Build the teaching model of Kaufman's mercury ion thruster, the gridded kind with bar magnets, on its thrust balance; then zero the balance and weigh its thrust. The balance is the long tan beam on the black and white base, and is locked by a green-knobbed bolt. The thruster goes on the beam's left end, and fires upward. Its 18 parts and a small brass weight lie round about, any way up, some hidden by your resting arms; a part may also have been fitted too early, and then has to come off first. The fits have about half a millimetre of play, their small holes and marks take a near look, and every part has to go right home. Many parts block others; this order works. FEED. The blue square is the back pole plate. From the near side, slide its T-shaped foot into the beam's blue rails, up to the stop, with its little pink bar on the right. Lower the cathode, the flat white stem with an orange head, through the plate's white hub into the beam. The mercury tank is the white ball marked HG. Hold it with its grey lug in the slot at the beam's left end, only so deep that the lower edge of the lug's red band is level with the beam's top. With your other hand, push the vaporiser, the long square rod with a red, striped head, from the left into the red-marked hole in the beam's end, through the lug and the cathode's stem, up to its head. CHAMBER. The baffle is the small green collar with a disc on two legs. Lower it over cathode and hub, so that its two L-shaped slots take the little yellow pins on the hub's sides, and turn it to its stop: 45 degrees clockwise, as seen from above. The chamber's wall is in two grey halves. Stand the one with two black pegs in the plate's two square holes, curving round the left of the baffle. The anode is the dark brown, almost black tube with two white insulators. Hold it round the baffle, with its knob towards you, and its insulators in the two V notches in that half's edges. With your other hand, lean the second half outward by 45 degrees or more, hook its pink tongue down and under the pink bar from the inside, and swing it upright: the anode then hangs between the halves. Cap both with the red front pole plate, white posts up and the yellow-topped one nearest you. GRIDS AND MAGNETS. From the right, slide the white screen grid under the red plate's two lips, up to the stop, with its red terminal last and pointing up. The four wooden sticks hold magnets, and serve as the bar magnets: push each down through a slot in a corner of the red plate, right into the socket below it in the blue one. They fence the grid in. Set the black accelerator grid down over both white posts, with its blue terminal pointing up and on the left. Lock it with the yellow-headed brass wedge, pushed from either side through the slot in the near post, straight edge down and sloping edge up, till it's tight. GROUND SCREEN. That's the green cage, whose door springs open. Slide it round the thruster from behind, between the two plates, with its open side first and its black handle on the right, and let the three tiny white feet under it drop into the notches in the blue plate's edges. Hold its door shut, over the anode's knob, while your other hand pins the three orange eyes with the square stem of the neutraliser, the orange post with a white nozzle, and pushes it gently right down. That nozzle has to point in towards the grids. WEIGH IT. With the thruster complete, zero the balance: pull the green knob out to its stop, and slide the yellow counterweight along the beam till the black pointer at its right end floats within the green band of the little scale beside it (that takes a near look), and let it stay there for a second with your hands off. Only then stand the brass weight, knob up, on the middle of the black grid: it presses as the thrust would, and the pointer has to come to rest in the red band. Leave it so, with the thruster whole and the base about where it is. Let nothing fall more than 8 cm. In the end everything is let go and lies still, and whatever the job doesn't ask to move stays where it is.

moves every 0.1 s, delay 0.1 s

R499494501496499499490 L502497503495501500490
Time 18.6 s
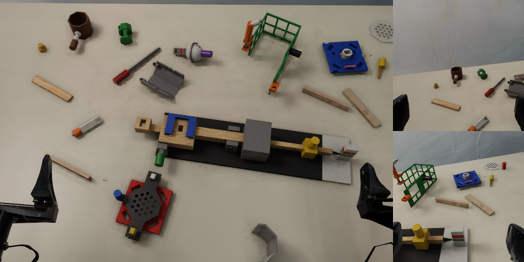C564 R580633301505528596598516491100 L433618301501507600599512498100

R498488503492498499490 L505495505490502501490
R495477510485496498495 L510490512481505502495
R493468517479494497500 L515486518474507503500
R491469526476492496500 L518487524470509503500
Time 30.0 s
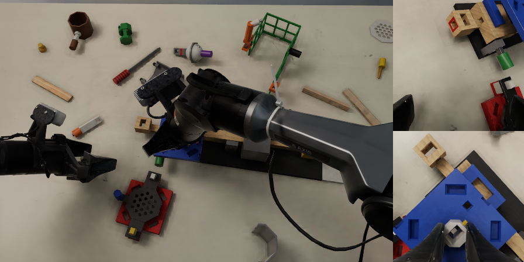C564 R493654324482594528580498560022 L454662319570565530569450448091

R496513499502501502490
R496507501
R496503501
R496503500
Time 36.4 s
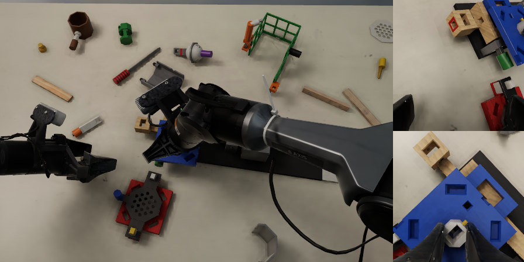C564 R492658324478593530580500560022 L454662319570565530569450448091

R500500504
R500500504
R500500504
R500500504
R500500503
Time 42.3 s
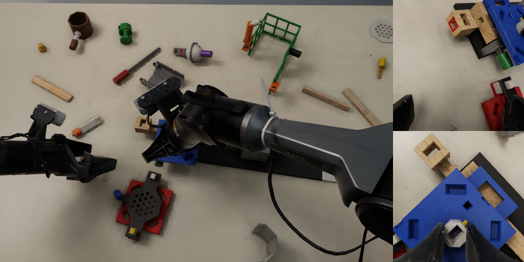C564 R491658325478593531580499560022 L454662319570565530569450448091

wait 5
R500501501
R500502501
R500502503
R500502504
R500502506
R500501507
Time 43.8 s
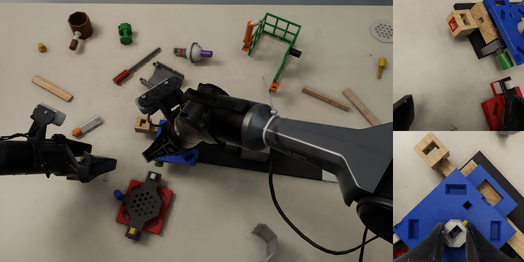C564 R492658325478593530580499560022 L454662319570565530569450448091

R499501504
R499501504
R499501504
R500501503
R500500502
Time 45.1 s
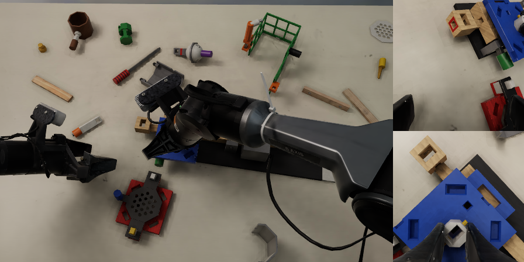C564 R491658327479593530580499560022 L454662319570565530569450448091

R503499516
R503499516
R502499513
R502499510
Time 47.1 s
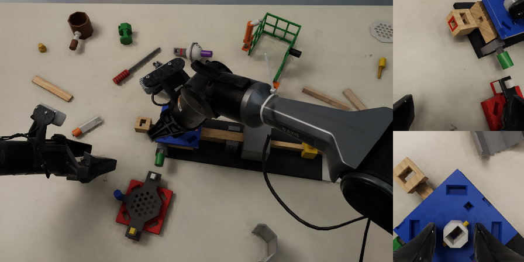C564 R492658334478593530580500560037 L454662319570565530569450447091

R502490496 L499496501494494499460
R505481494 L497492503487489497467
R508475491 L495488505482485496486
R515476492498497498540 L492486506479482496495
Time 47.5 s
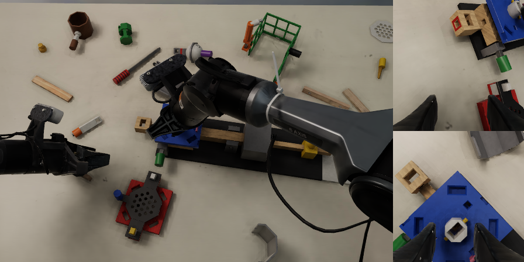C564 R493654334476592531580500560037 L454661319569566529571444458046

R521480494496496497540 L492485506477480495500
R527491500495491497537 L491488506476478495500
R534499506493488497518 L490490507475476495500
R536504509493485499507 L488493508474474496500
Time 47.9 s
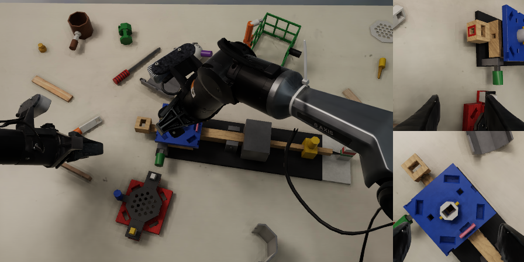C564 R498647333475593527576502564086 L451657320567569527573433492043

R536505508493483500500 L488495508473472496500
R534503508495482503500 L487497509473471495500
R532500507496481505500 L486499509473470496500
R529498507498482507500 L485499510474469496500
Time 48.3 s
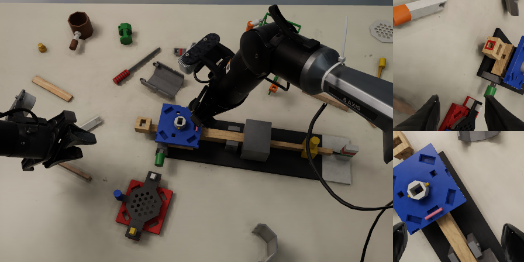C564 R509648338469594516564508576090 L447656322563574524565433535043

R527496507500482508500 L485500510474468496500
R521496505501486507500 L484500511475467497500
R516497503501489506500 L484500512475467497500
R508498499500493504500 L483500512476466497500
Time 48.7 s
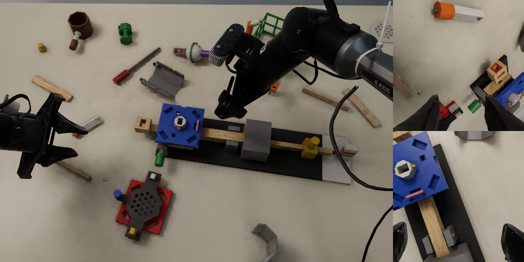C564 R518647342459590511550512586090 L443656324559577523542446573043

R504499496499496502500 L482500512477465498500
R501500495498497501500 L482501512477464498500
R501501495 L481501512478463498500
R501501496 L480504513478462497500
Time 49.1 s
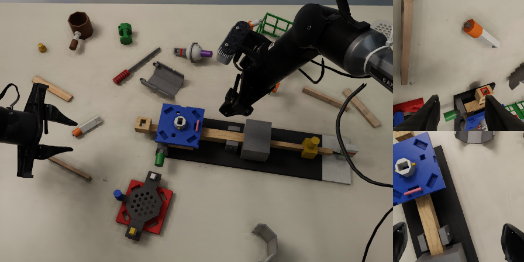C564 R519646343455589511546512588090 L438656325554581522508469595043

R502501496 L480508514479460497500
R501501497 L479513515479459497500
L479517514480459497500
L482515513484466498500
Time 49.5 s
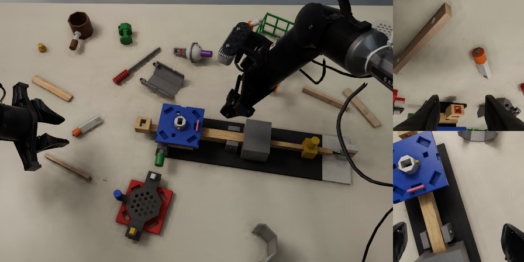C564 R519646342455589509545514588090 L433658327548584523465494594043

L484513511488473499500
L489508508494484500500
L492505506498491501500
L494503506500496502500
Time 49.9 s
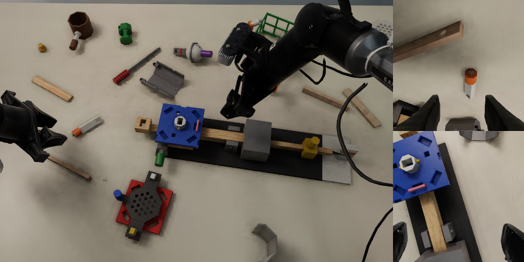C564 R519646342455589509545514588090 L430661329544586524442508581043

L495502505
L496502505
L496502505
L497502504
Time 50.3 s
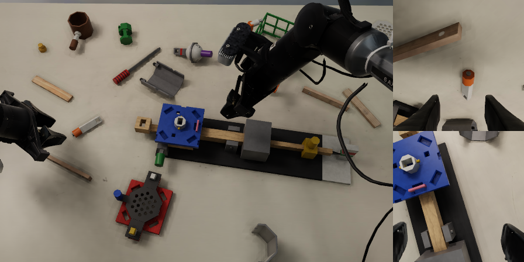C564 R519646342455589509545514588090 L430661329543587524440507580043

L498501503
hold
hold
hold
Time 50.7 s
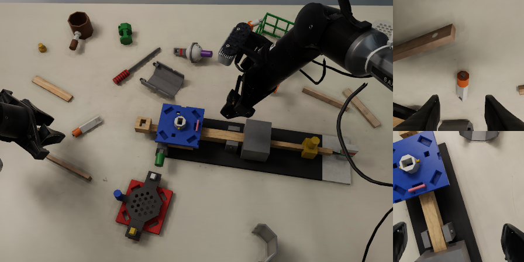C564 R519646342455589509545514588090 L429662330542587525439506579043

hold
L503505502
L506510505501501499500
L511519508
L515525511
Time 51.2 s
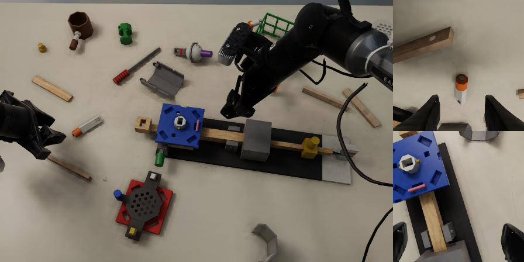C564 R519646342455589509545514588090 L429664331542587525439507579043

L516527510
L516526507
L513519503
L510513501
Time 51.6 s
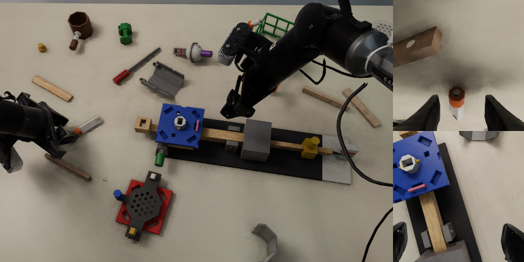C564 R519646342455589509545514588090 L433672335542587526439506579043

L507507499
L505503498
L504502497500501499482
L504501496500501499483
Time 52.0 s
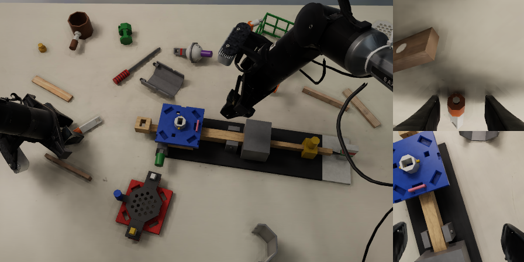C564 R519646342455589509545514588090 L434674336542587526439506579038

L504501496500501499492
L504501496
L503501497
L502501497
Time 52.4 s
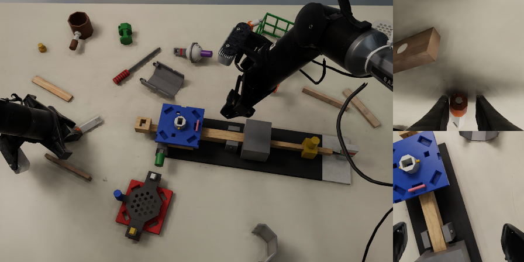C564 R519646342455589509545514588090 L434674336542587527439505579026

L502501497499500500474
L502501498499500500474
L501501498499500500485
L501501499499501500486
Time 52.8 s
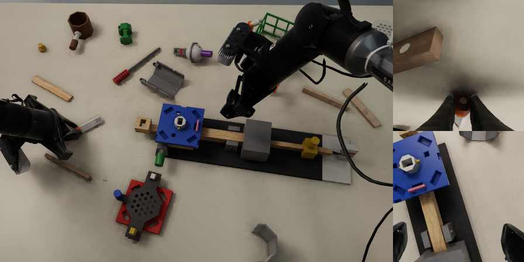C564 R519646342455589509545514588090 L435674335543586526440506579016

L501500499499501500486
hold
hold
hold
hold
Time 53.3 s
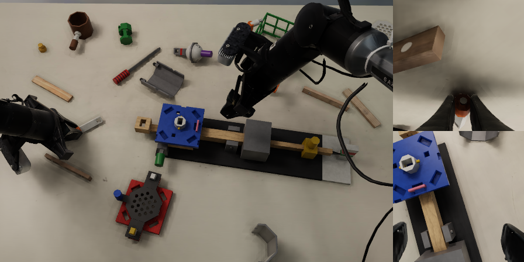C564 R519646342455589509545514588090 L435674335543587526439506579016

L499494501501500500490
L497488502
L497478502
L497469504502500501490
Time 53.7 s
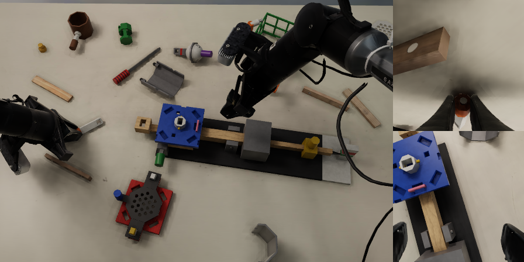C564 R519646342455589509545514588090 L435674334543587524440507580016

L494468506505505507490
L490472506507510512490
L486480507511518521490
L483486510514523526490
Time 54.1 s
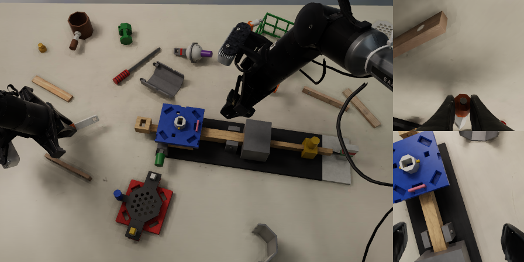C564 R519646342455589509545514588090 L434667333538590522448501585016

L481486516517527530490
L480483522520529531490
L483477527521531531490
L487473530522532530490
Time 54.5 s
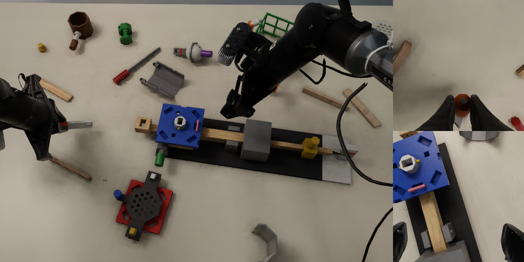C564 R519646342455589509545514588090 L429664336517595525481478596016

L492468532523533529490
L497464534524533529490
L504460535525533528490
L509458535525533527490
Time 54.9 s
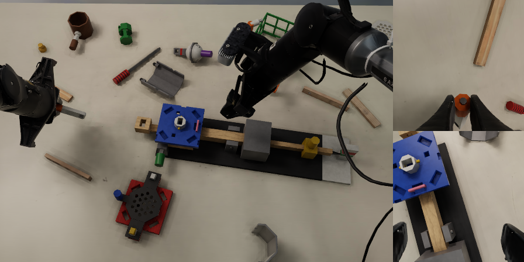C564 R519646342455589509545514588090 L427657344499591542528460587016

L517458533525534525490
L523458531525535524490
L530463525523535523490
L535468519521536522490
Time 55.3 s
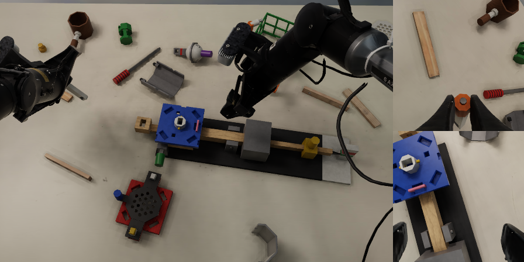C564 R519646342455589509545514588090 L433647354496578562569458558016

L548466515523538519490
L559462513526541516490
L566463505525542512490
L569467496522542510490
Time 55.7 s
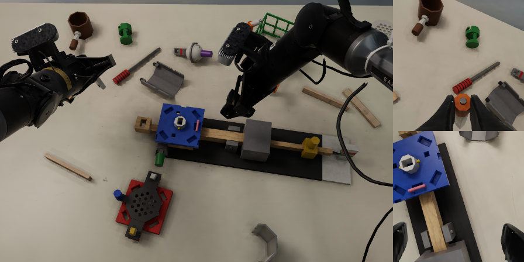C564 R519646342455589509545514588090 L449640358511565576594470513016

L569474483518541508490
L567478475516540507490
L563482467514539505490
L560486462513539505490
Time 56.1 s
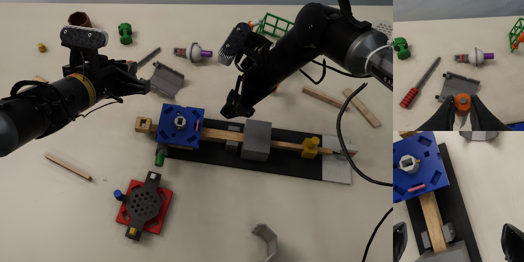C564 R519646342455589509545514588090 L471635353540555574591483463016

L552491458510536504490
L546494457509534504490
L532499467507525502490
L521503477505517500490
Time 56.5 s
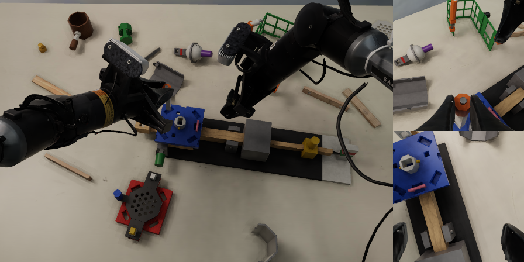C564 R519646342455589509545514588090 L489636340563553557570493429016

L511504489504509498490
L506505497503503497490
L503500501502501497490
L502495503501500497490
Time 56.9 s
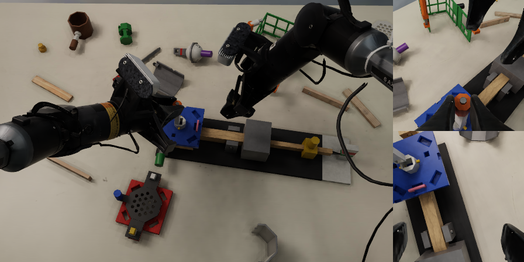C564 R519646342455589509545514588090 L492639335568553550561497421015

L503492503501499496490
L503492503501499496490
L502492503501500496490
L502492503501499496490
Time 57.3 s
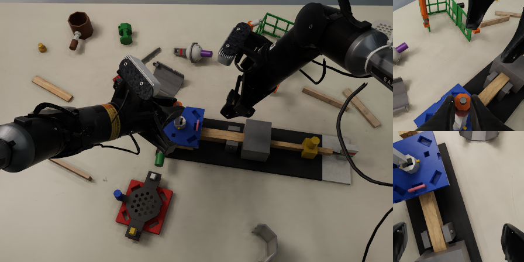C564 R519646342455589509545514588090 L493639335568553550561496421015

L501493503501499497490
L500495504
L499497503
L500497502
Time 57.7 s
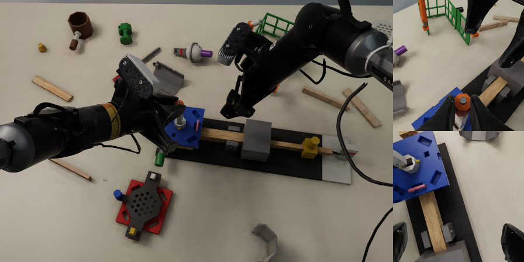C564 R519646342455589509545514588090 L493639335569551551561495421015

L500498502
L500498501
L500498501
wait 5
L499499501
L499498502
L499500502
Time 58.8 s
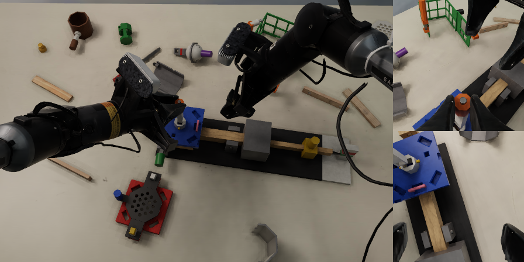C564 R519646342455589509545514588090 L493638335569551551561495421015

hold
L500504499
L500505499
L500505499
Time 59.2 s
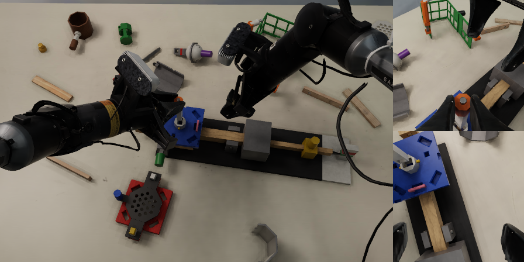C564 R519646342455589509545514588090 L493637336569550552562496421015

L500505499
L500505498
L500505498
L500505498
L500504498
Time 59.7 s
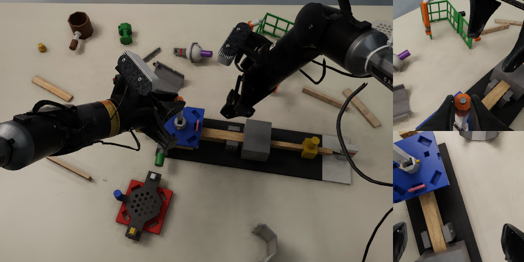C564 R519646342455589509545514588090 L493638336569550552562496421015

L500503498
L500503499
L499502499
hold
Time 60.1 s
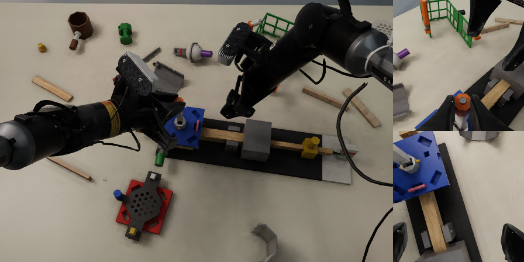C564 R519646342455589509545514588090 L493638336569550551561496421015

hold
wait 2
L500502499501499501490
L500504499
L499505500
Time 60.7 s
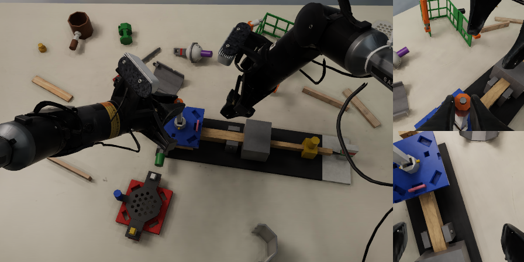C564 R519646342455589509545514588090 L493639336569551552562495422015

L500506500
L501507500
L502507499
L502505499
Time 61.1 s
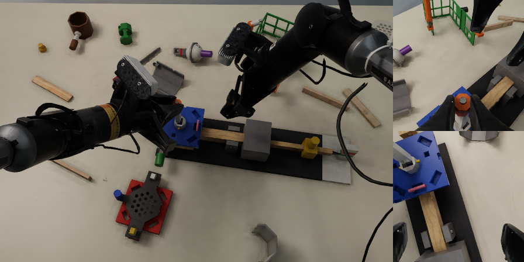C564 R519646342455589509545514588090 L492640336568550553563496422015

L501505498
L501505498
L501505498
L501505498
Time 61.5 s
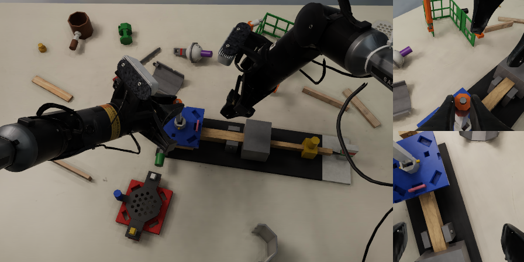C564 R519646342455589509545514588090 L492640336569550553563497422015

L501505498
L501505498
L501505498
L500504498
L500504498
